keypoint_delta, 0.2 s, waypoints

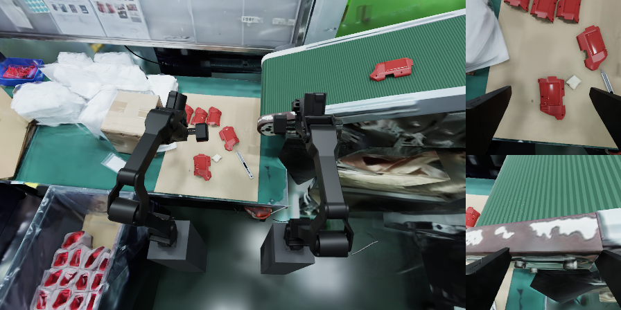R 211 670 514, 2 68 73, 100 -1 -2, 86. L -184 750 499, 8 92 37, 100 -9 2, 86. Camera 934, -2 87 50, 100 2 0

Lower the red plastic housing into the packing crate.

R500500500495500500504500500 L524532499492520449492512435
